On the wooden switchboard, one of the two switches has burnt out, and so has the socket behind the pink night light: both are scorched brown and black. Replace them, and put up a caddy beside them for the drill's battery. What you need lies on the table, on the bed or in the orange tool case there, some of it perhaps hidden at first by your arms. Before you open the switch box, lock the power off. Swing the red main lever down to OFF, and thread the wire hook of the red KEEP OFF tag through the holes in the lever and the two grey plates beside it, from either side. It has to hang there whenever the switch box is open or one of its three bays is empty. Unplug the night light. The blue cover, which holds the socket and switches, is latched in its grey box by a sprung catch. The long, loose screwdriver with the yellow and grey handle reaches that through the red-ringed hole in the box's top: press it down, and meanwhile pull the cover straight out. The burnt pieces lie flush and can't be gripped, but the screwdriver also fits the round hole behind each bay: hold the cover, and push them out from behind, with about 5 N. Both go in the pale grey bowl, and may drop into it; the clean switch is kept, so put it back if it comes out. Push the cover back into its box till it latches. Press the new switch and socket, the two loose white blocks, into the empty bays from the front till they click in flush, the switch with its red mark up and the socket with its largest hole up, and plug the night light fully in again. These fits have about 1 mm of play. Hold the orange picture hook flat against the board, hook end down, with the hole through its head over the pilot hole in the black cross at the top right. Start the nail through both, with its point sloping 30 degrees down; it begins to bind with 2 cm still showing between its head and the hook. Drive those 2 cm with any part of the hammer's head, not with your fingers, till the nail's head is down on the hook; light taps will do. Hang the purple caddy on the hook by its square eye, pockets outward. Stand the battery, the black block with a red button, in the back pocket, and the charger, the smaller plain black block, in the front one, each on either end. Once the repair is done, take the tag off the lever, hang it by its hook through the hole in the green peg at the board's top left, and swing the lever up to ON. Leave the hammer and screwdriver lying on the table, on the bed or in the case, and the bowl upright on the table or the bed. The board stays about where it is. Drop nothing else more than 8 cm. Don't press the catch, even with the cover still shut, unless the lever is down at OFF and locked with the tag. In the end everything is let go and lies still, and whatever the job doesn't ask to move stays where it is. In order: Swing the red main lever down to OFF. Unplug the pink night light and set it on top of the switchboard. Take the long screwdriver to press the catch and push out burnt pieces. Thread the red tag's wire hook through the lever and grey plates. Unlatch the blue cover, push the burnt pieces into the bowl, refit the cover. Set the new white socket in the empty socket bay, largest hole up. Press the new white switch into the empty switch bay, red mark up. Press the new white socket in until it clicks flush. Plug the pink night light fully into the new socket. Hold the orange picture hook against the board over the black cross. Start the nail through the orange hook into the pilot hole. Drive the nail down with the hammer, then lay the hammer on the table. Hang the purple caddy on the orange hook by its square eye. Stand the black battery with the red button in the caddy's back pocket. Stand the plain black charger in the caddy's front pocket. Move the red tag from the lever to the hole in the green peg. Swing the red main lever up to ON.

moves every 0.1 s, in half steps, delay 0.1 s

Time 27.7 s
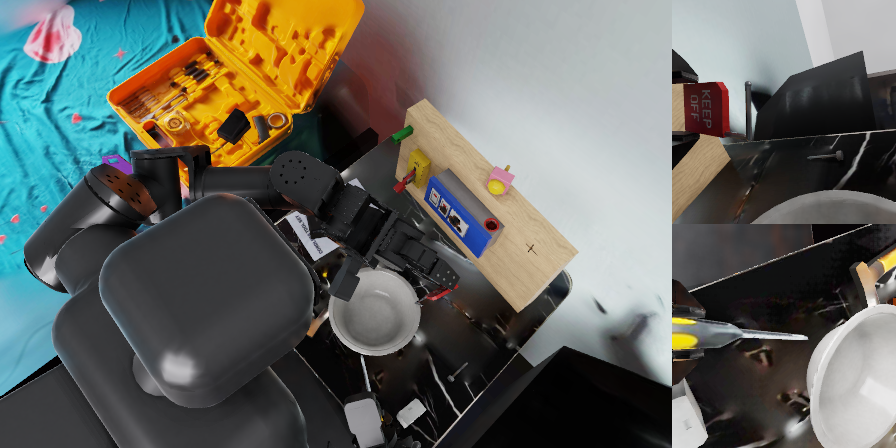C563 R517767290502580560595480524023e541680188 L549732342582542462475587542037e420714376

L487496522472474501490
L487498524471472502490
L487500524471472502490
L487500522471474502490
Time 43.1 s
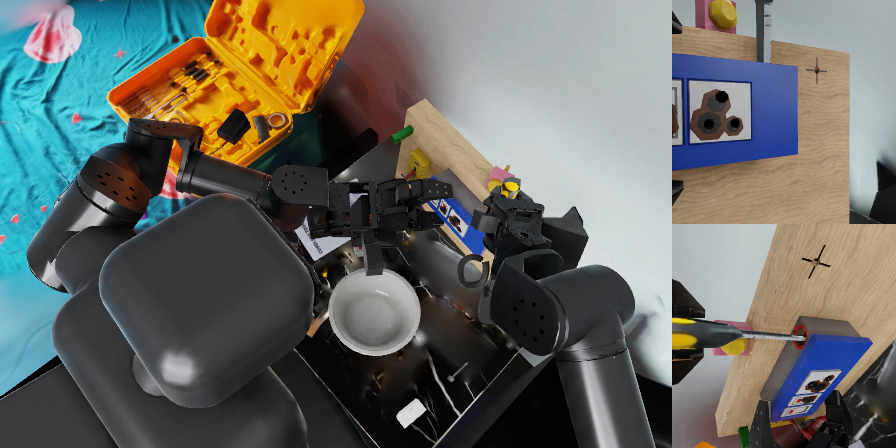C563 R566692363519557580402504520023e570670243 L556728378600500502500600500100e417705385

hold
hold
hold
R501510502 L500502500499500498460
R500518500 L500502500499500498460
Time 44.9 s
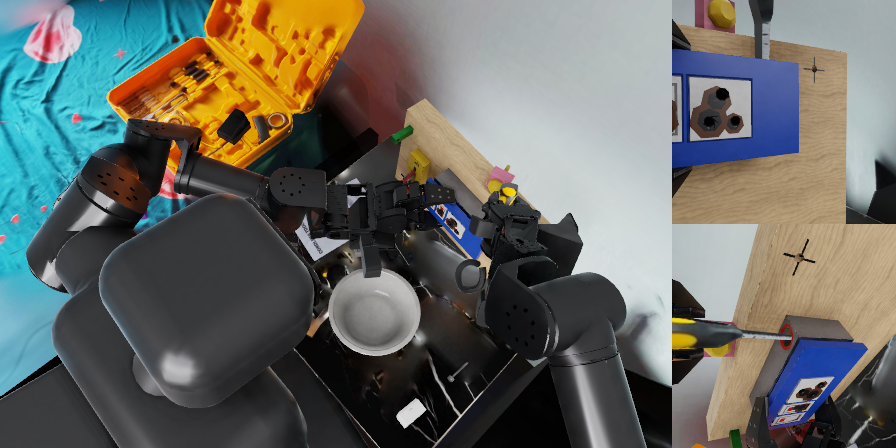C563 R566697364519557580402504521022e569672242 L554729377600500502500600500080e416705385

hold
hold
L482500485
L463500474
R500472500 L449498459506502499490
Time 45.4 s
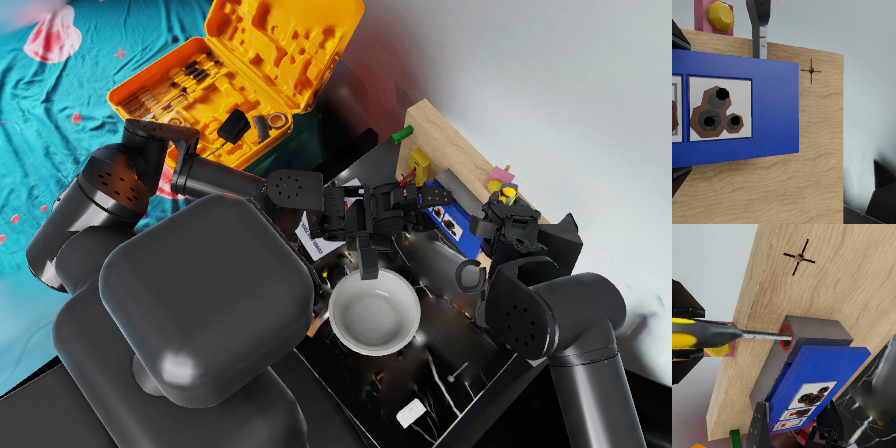C563 R566697364519557580402504521022e569672242 L552729375600500502500600500080e414705385

R500442500 L446494453513502499490
R502438503 L461494463509502499490
R499448494509498511490 L475492471518504498490
R497460480513496520490 L482488474532506499490
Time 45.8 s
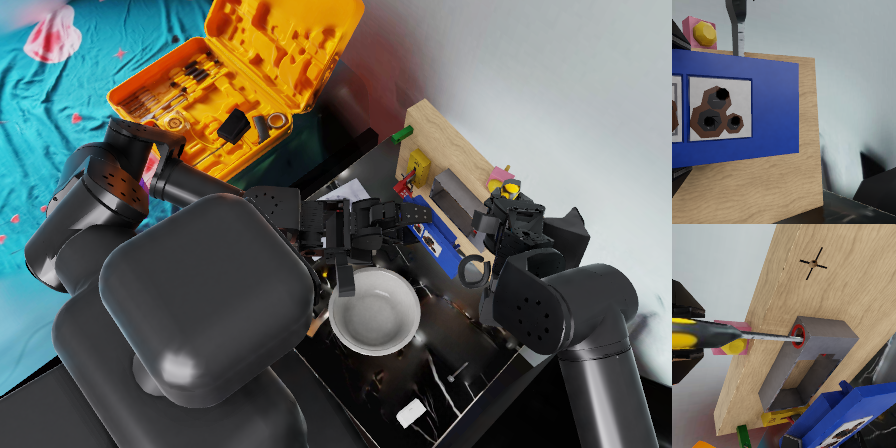C563 R565691362517559579402502520022e570669242 L543728367600500501500600508080e407704384

R499482468513496529490 L481488472537506499490
R497502464514496531490 L482484474536506497490
R498514459513496532490 L482488474537504499490
R496516458511494533490 L483488473537504499490
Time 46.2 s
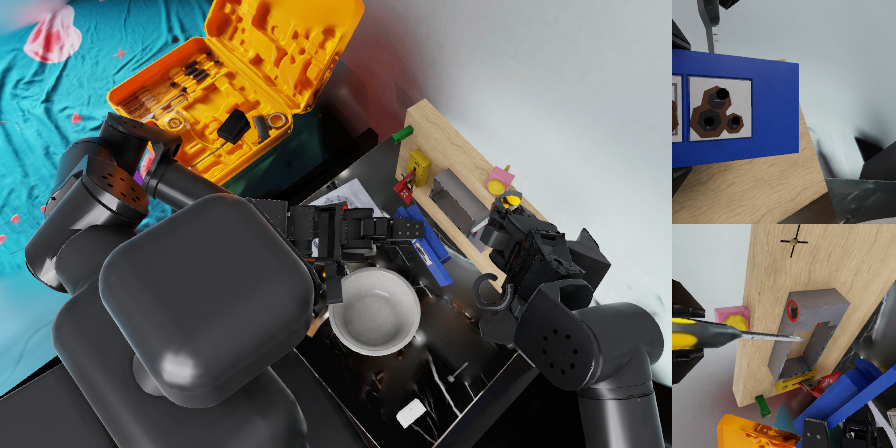C563 R563691356501554584403479514022e568670231 L539726362600499496502594534080e404702385

R498516459514494534490 L483488473536506497490
R499516461514496534490 L483490475537506499490
R498518459511496533490 L483494475537504499490
R497516460511496533490 L482492474536504497490
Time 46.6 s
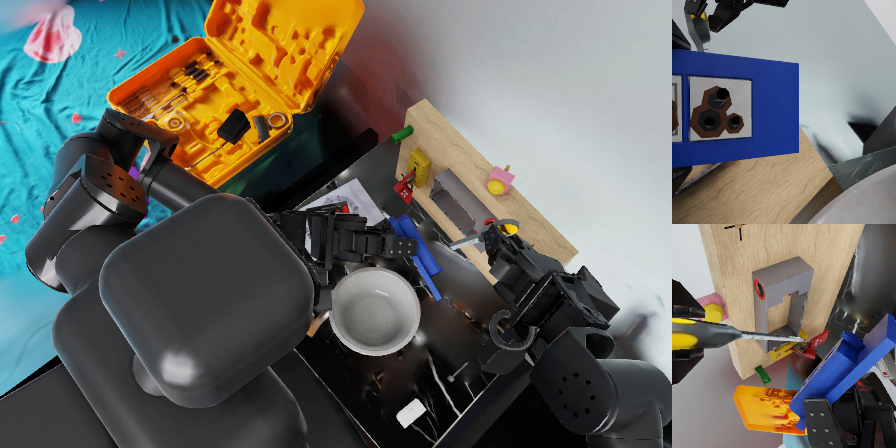C563 R560696347483545588411454506022e565672218 L536725356600500492504581558080e403700386

R501518460511496533490 L482496474536506497490
R504520460511496533490 L482498474537506499490
R504520460512496530490 L483504473537504499490
R502520461512496530490 L483504473537506499490
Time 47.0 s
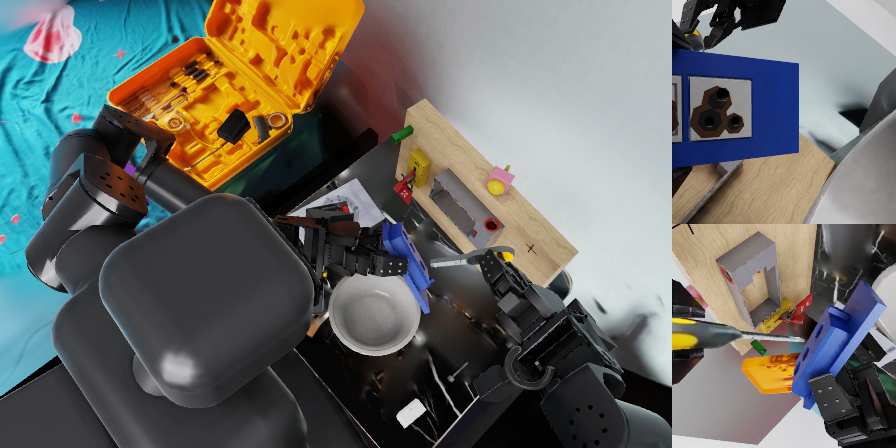C563 R558700338468532589426433497022e561672209 L532724350599502489508562578080e401699387

R500518469508498525490 L482508474537506499490
R501516478505498520490 L483506475537504499490
R498510482506498517490 L482510474537506499490
R500508484507500515490 L482510474536506497490
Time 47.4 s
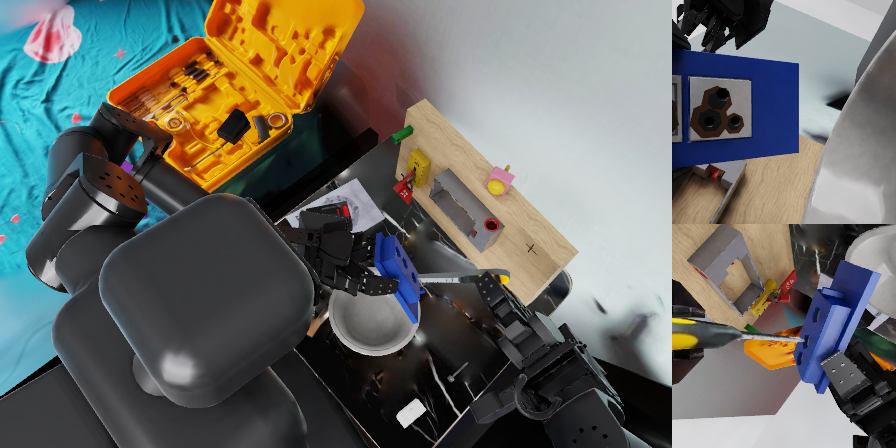C563 R556705332460521589439421491022e559672205 L528726345599504485512539591080e400698387

R496506493505500509490 L483512475534504498490
R494504501 L485510476531504500490
R496498505 L490506483522504498490
R491496505 L493502488515502498490
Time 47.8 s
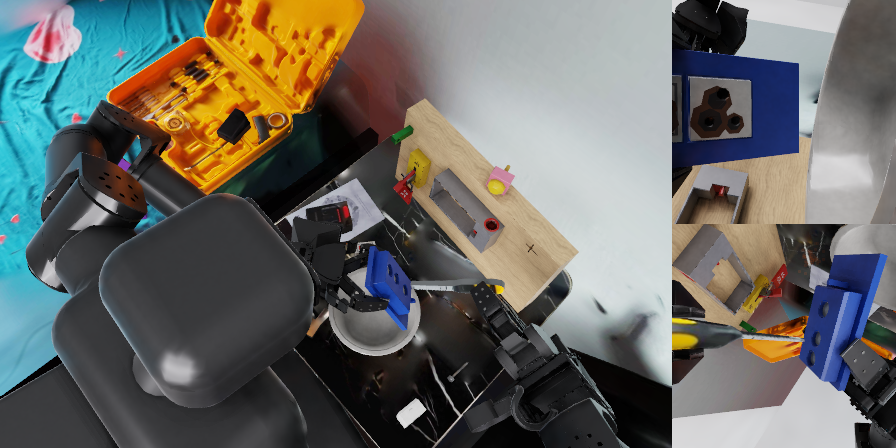C563 R555708330458517589445417490022e558673204 L525729340598507483515516597080e400697388

R490498506 L493504493513502499490
R491498505503500501490 L495502491512502500490
R493498504 L496500493512502500490
R493496507 L495500491511502498490
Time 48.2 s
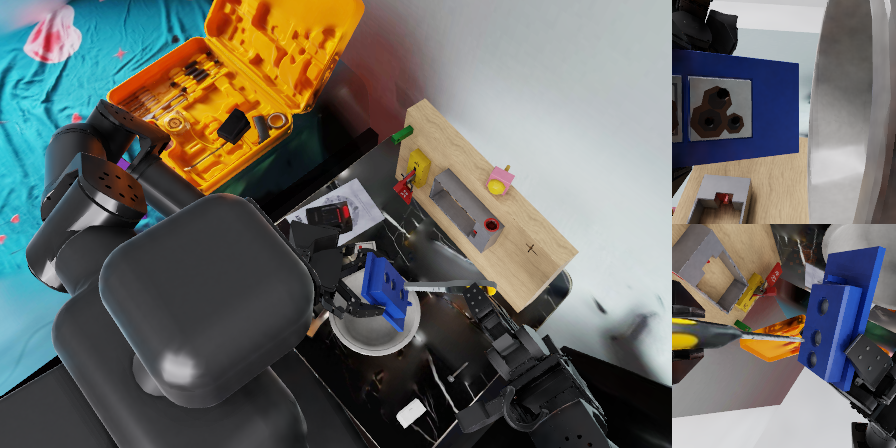C563 R552709330458517589445417490022e558673204 L524730338598509483517507598080e399696388

R490496506 L494500494512500497490
R494494506 L495502496509500499490
R501492506
R506490506
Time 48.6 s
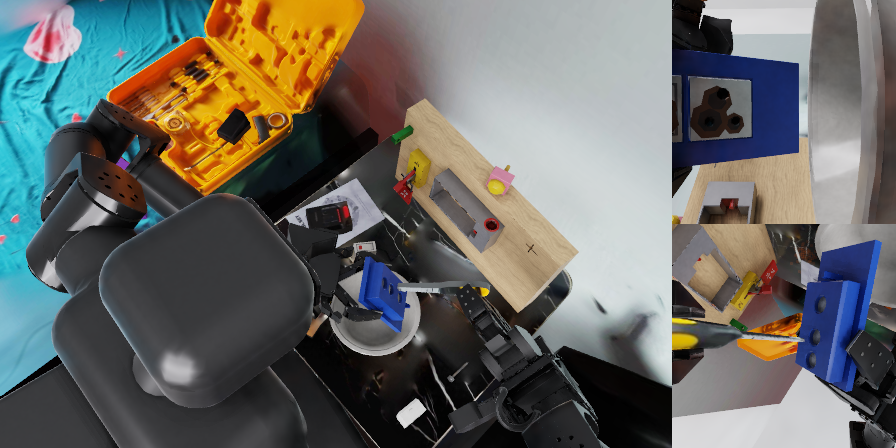C563 R550710330458516589446417489022e557673203 L523731336598509483518500598080e399696388

R506490506
R506490506
R506490506
R506488506
R506490506
R503492505
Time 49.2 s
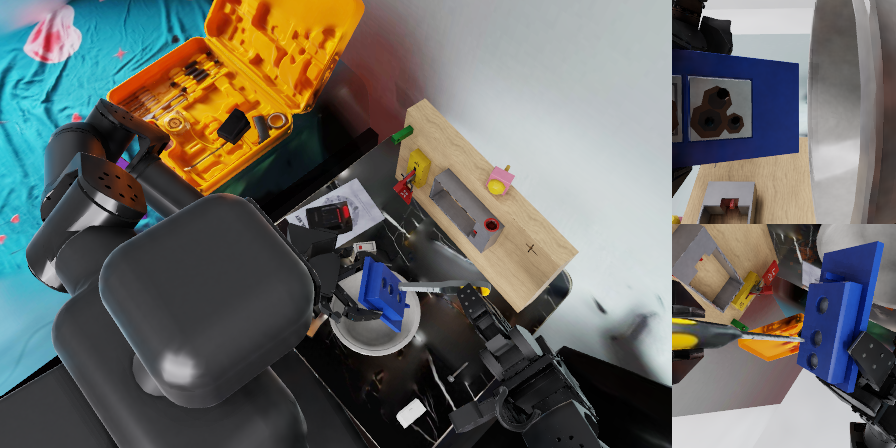C563 R550710330458516589445417489022e557674204 L523730336598509483518500598080e399696388

R502494503
R502494503
R504494502
R504494502
R502494503
R502494503
R502494503
R504494502
R504494502
R502494503
R502496503
R501496502
R503496501
R503496501
R503496501
R501496502
R501496502
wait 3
R498504501497494499490
R494512501495490499490
R486514504497494499490
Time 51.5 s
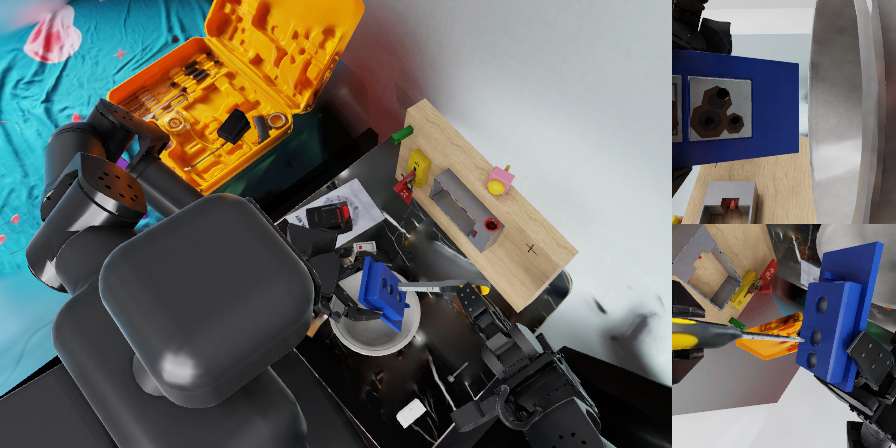C563 R550710331456517588445417489022e558674204 L523730336598509483517500598080e399696388

R475516506
R468520505
R465522505
R465520505
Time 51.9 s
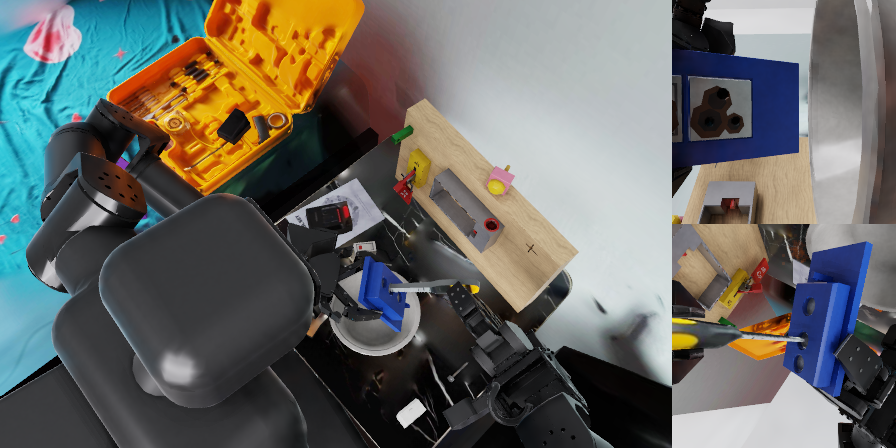C563 R546713332455518587444418488022e558676205 L523730337598509483517500598080e399696388

R463520504
R475514501
R487508498
R520490495
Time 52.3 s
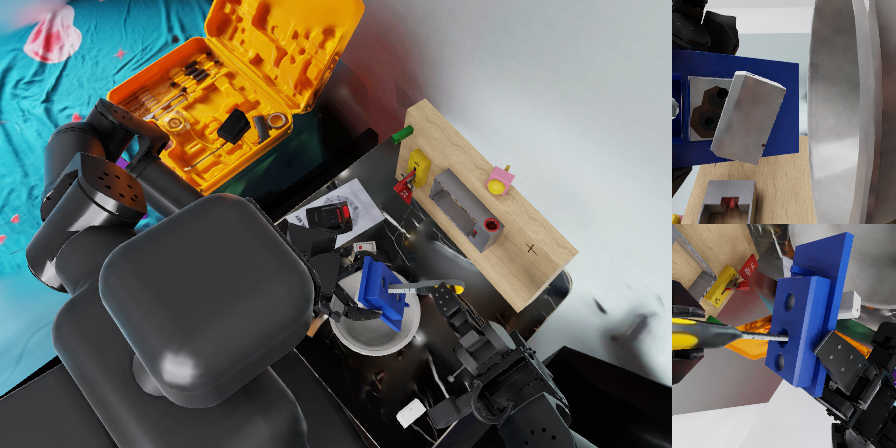C563 R541716333454518587445417488022e557677206 L523730337598509483517500599080e399696388

R543476490
R542478496
R540492497
R538504493
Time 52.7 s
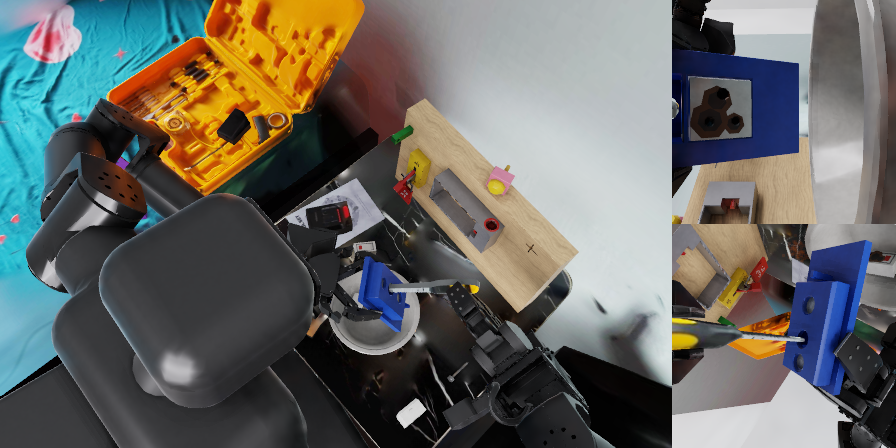C563 R547712331454518587445417488022e558676206 L523730336598509483518500598080e399696388

R538506493
R524512497
R513518499
R509520499
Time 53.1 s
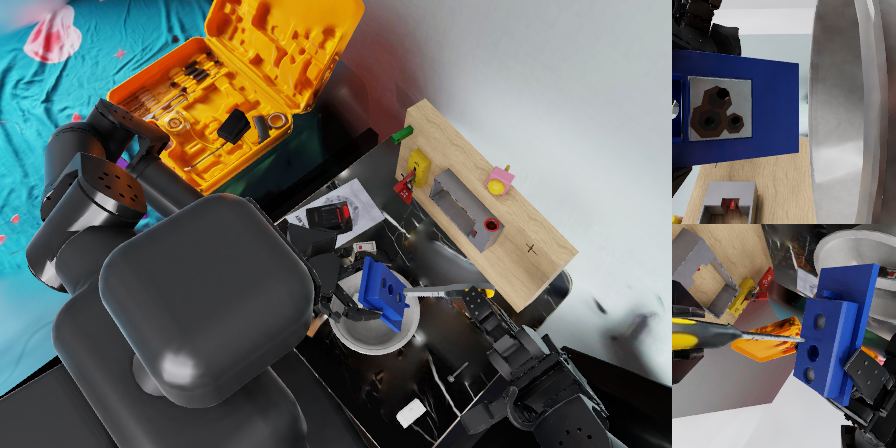C563 R553714330454518587445418488022e558676206 L523730336598509483518500598080e399696388

R508518498
R508518498
R506518499
R506518499
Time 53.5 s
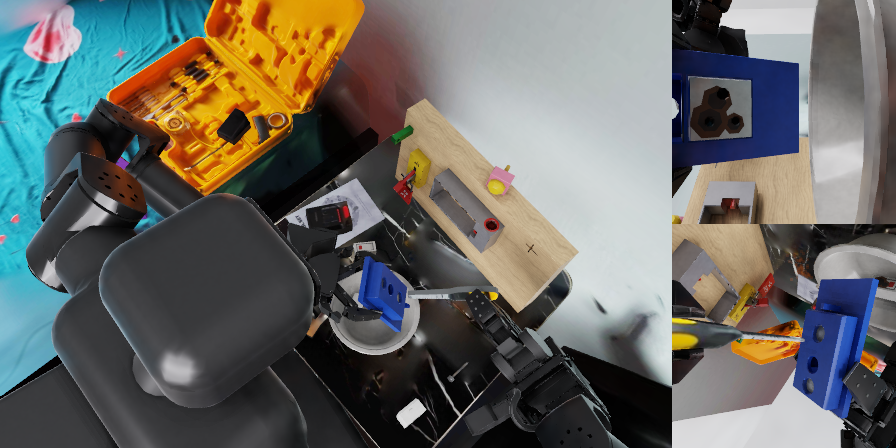C563 R555717330454518587445418488022e558677207 L523730336598509483518500598080e399696388

R503516498
R501512497
R499506498
R500504500
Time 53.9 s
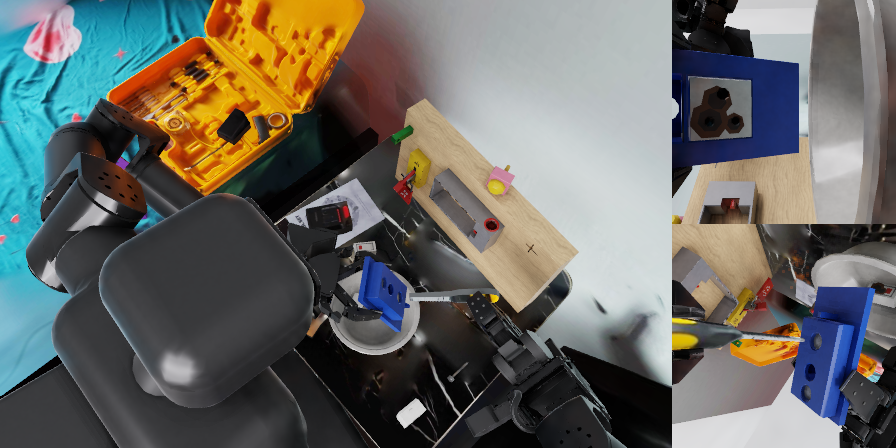C563 R556718330454518587445418488022e558678208 L523730336598509483518500598080e399696388

hold
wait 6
R493504500
R488508500
R479512504
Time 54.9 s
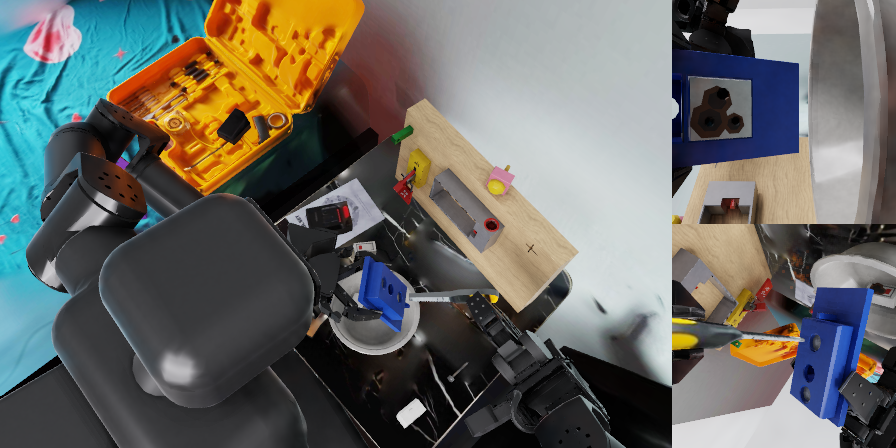C563 R555719330454518587445417488022e558678208 L523730336598509483517500598080e399696388

R473516505
R467516504
R467518504
R468518505
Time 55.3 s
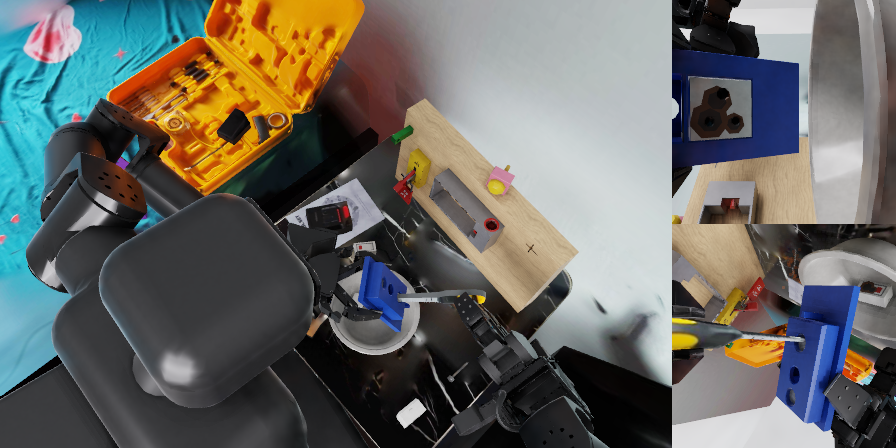C563 R550722331455518587445417488022e558680208 L523730336598509483517500598080e399696388

R465518505
R472512503 L501496497
R488504500
R515490498
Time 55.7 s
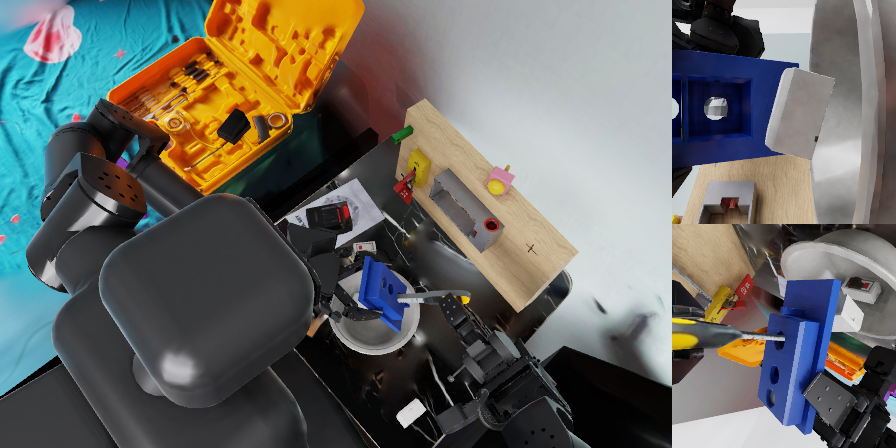C563 R545725332454518587445417488022e557681208 L523730337598509483517500598080e399696388

R527482495
R536480494
R526486496
R520490497
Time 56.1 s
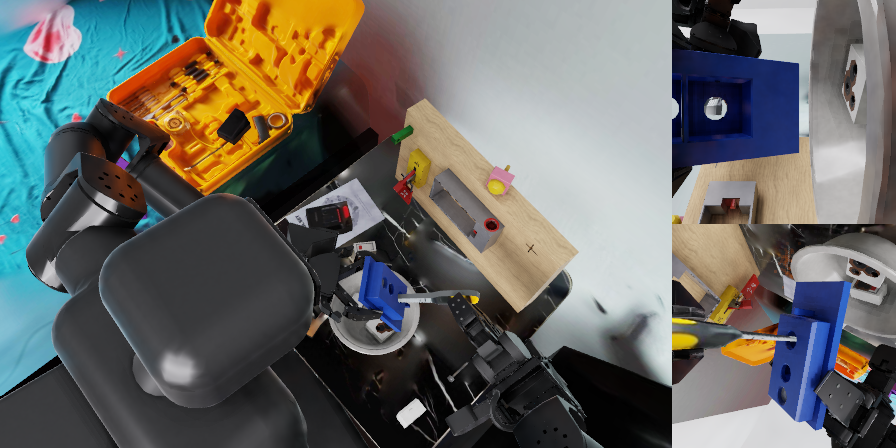C563 R549723331454518587446417488022e557680208 L523730336598509483517500598080e399696388

R518488498
R522488498
R520488497
R517490497
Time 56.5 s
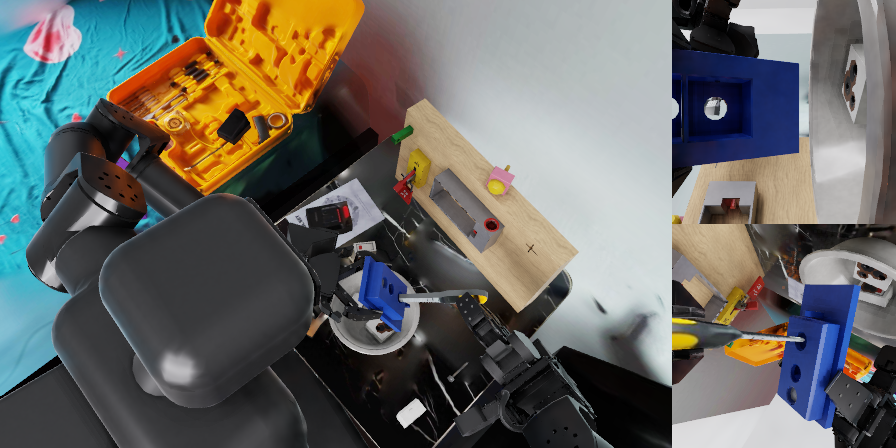C563 R552721330454518587446417488022e558679208 L523730336598509483518500598080e399696388

R517488497
R518488498
R513492499
R509496499
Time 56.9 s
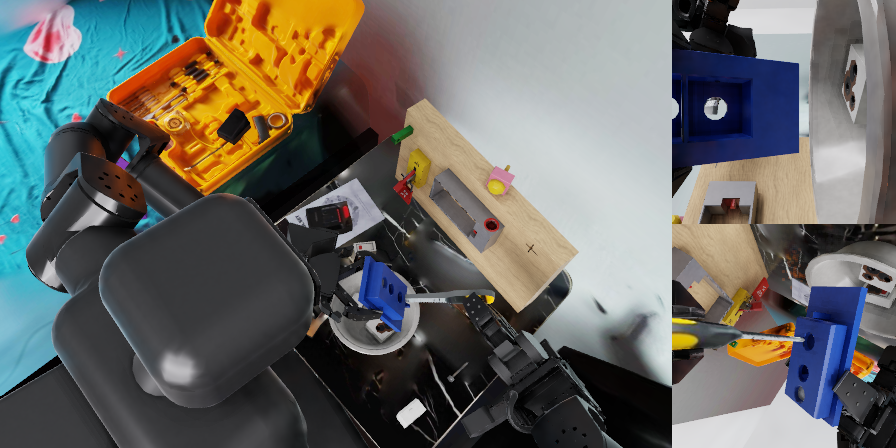C563 R554720330454518587445417488022e558678208 L523730336598509483517500598080e399696388

R504496500
R504496500
R503496501
R503498501
hold
R503498501
R504498500
R503498498
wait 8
R494472494484502505490 L506494510484498500490
R487444487469504510490 L514488522468496501490
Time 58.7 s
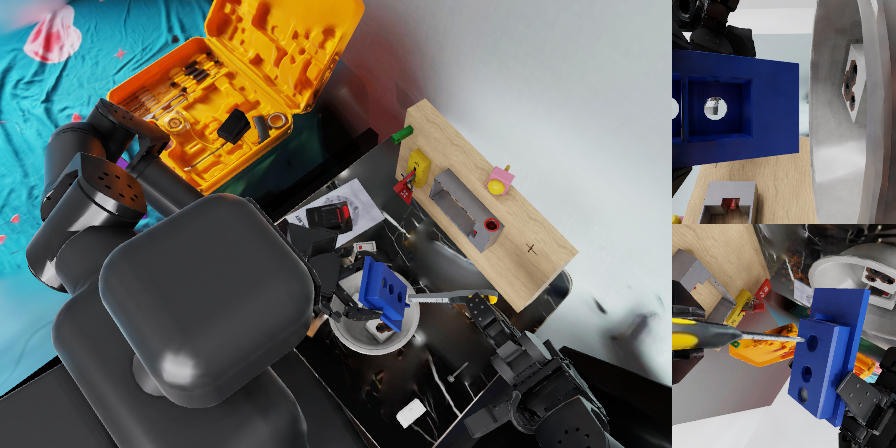C563 R555719329454520587446416491022e558677208 L523730337598509483517502598080e399696388

R492448491482500504490 L510492517479496501490
R493468493482500502490 L513492518479496501490
R486482485467504508490 L516488523468496501490
R482488483467504511490 L519484528464496499490
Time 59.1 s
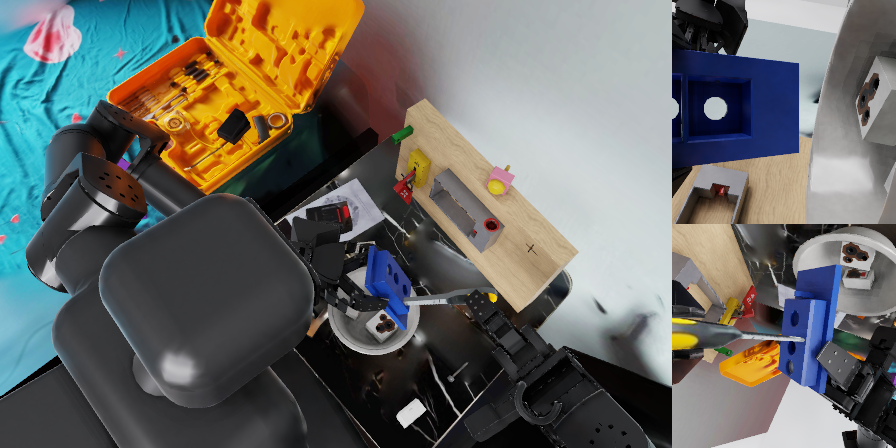C563 R552712327455534583451413509022e560672207 L526728341598507484514522597080e399697387

R485506483467504511490 L519484528464494499490
R482526483462504511490 L518486526465494500490
R483530484464504510490 L518486526465496500490
R481532484465504512490 L518488529464494499490
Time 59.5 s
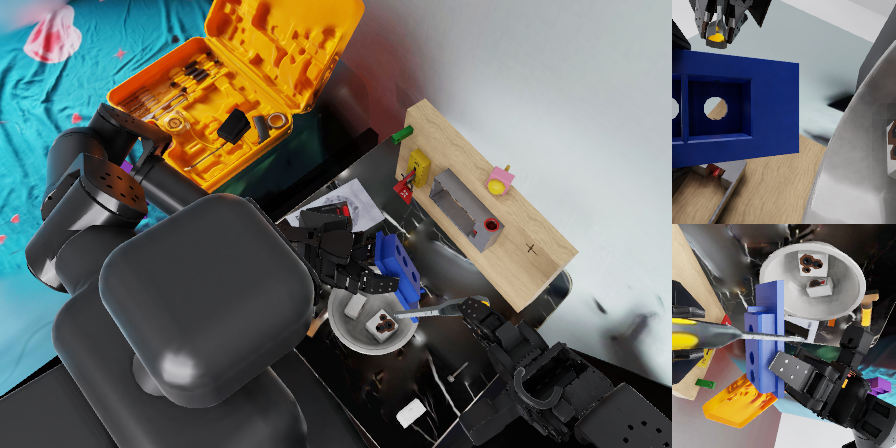C563 R549714323455551573459415533022e561671208 L529726347599504487510547588080e400698387

R482534483465504512490 L518490529462494500490
R482534483465504512490 L518494526463496501490
R482532485463506513490 L519494528465494500490
R482532485463506513490 L519496528464494499490
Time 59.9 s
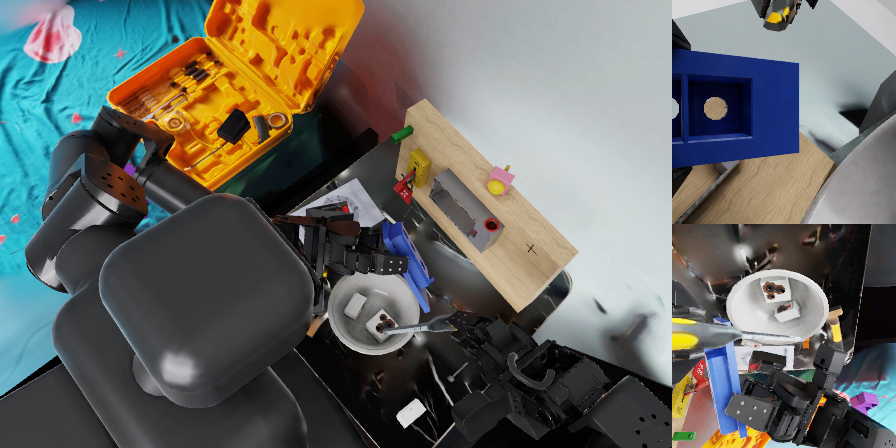C563 R546720319452564560468424556022e562672211 L533724353599501490506569572080e401699386

R481532484465504512490 L518498526464494499490
R478534483465504512490 L518502529464494499490
R479534485465504512490 L518502526464496499490
R478538483463502513490 L519506528463494501490
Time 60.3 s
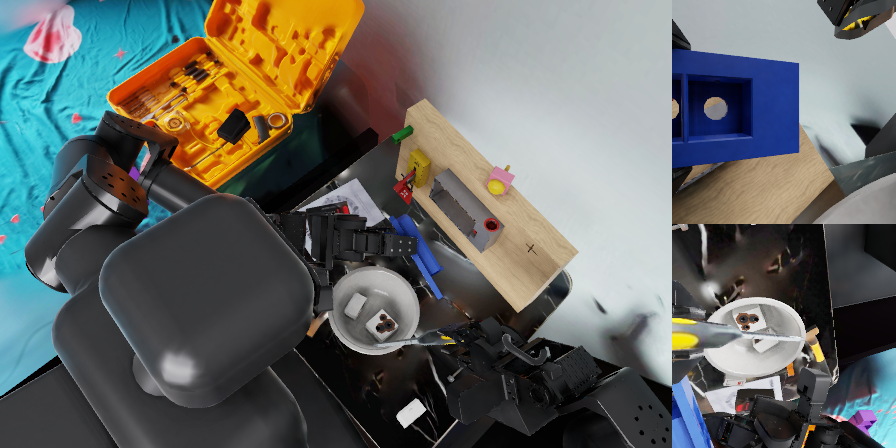C563 R542727315448574544477439576022e563674214 L537725358600499494503586551080e403701385

R478542483463504513490 L519506528463494501490
R481556484465504512490 L518506526465496500490
R481568484465504512490 L518508526467496499490
R487548489476502507490 L512504516480498498490
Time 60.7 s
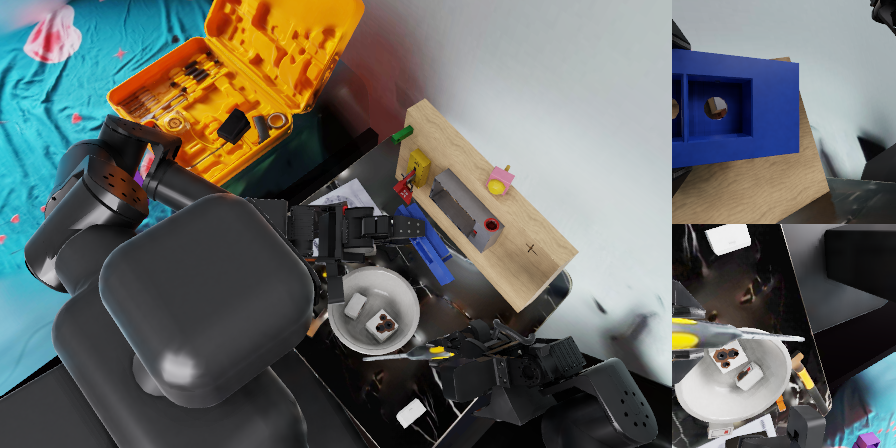C563 R539736312443578526484459590022e563677218 L540727364600500499500597526080e405703384

R489544493484502505490 L512504516478496499490
R491550494487502506490 L515508524467496499490
R489562490483502506490 L517504520477498497490
R488564488483502506490 L516500518492498498490
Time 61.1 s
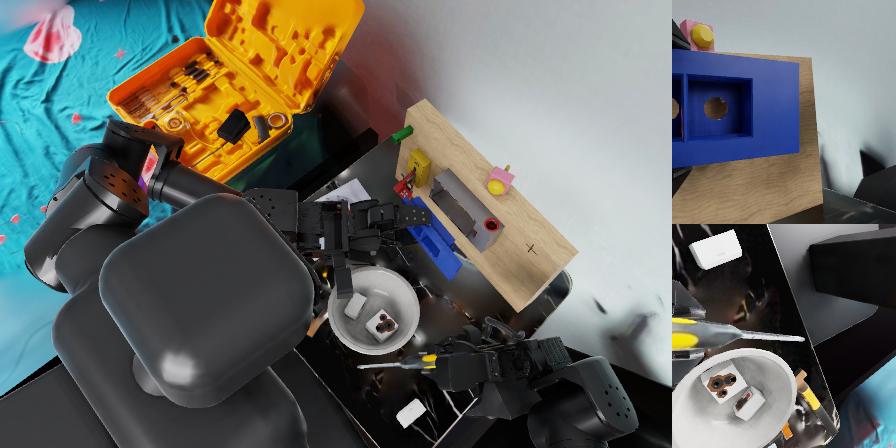C563 R537746310440578517488470595022e563682222 L543729368600500501500600507080e406704384

R491552494489500505490 L517498513495498499490
R494544494492500502490 L518496515495500499490
R496538498 L518496515495500499490
R495538499497500502490 L518496517495498499490
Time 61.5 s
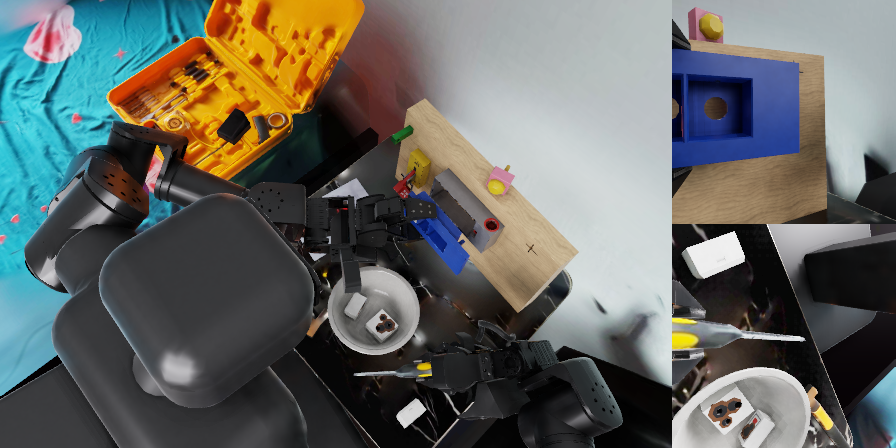C563 R536755309438578512489476597022e562686226 L546730371600500502500600502080e408705383

R493536497 L511496507
R496532498497500502490 L505496501
R496524498 L502496499
R496520498 L502496499
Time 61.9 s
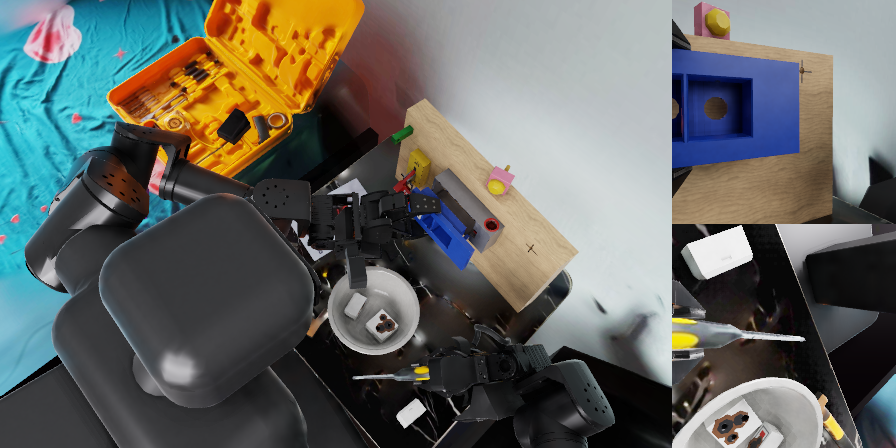C563 R536762309438577511490478597022e561689228 L548730373600500503500600500080e410706383

R496518498 L502494499
R497516499 L502494499
R497516499e491516505 L502496499
R497518499e491516505 L502496499
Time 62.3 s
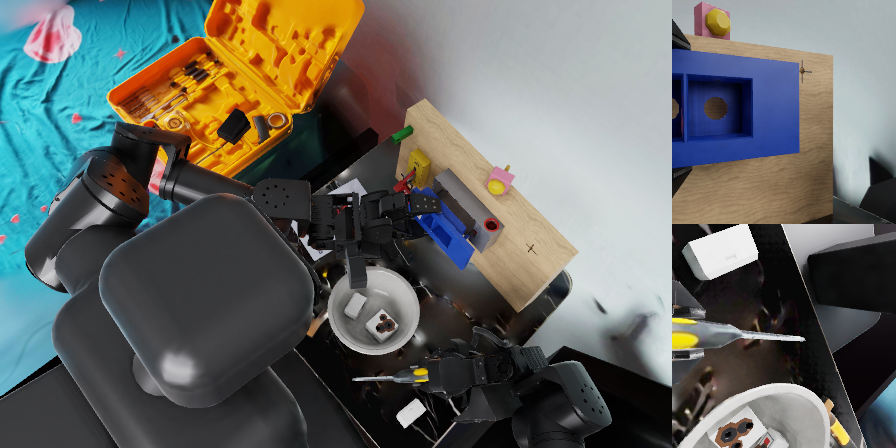C563 R536764309438577511490478597022e561690229 L548730373600500503500600500080e410706383

R497516499 L502496499
R497508499 L502496499
R498504501 L502496499
L502496499
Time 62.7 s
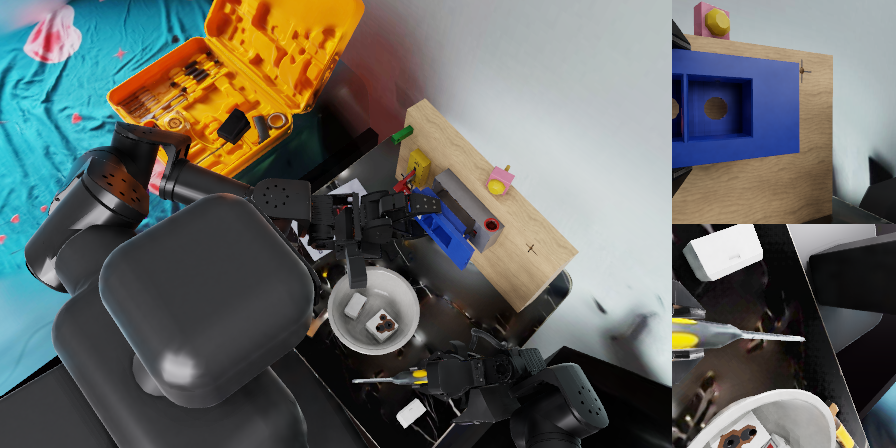C563 R536767308437577511490479597022e560692229 L548729373600500503500600500080e410706383

hold
hold
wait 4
R499500498499500498523 L502498503
R499500498499500498523 L507498507
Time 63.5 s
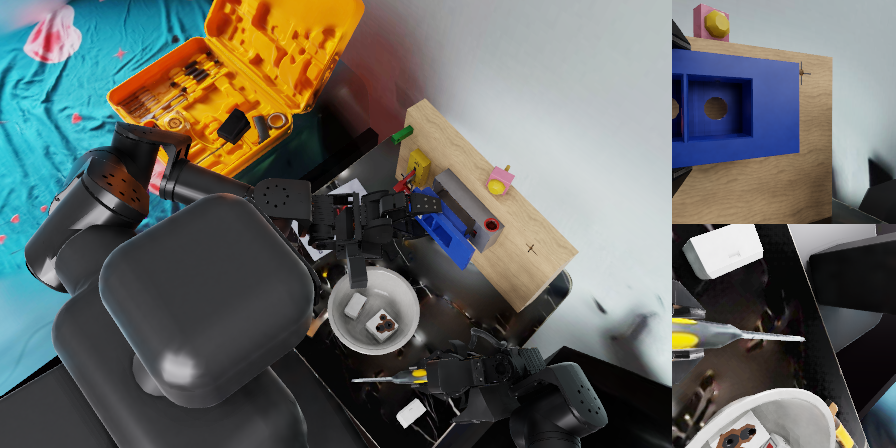C563 R535767309437577511490478597023e560692230 L548729373600500503500600500080e410706383

R499500498500498500520 L512500512
R501500497500500500506 L515502512
R508470498 L515502512
R513440494498500501500 L513500511
